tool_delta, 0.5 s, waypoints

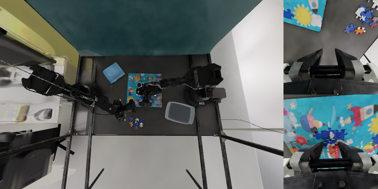R 18 788 160, 1 100 -1, -100 1 5, 41. L -168 724 18, -1 100 0, 26 0 -96, 35. Camera 807, -2 98 20, 100 2 0

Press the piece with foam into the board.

R503492496500500500489 L500500500500500500501
